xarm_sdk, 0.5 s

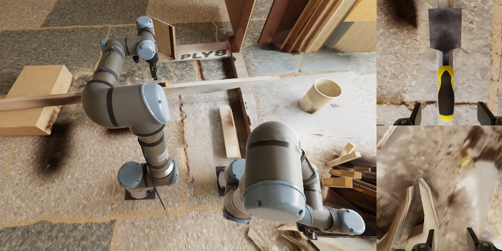R -209 -538 104, 1 -2 -100, 99 -13 1, 42. L 583 169 309, 0 0 -100, 100 8 0, 69. Camera -198 2 1060, 49 -2 -87, -4 -100 0
right.set_servo_cartesian([-208.8, -538.3, 104.4, 179.2, 0.8, 82.4])
right.set_gripper_position(412)
left.set_servo_cartesian([582.9, 168.7, 308.8, -180.0, -0.1, 94.7])
left.set_gripper_position(674)

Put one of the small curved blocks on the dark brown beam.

right.set_servo_cartesian([-239.1, -535.2, 69.5, 179.6, -0.1, 85.6])
right.set_gripper_position(414)
left.set_servo_cartesian([582.9, 168.7, 308.8, -180.0, 0.0, 94.8])
left.set_gripper_position(678)
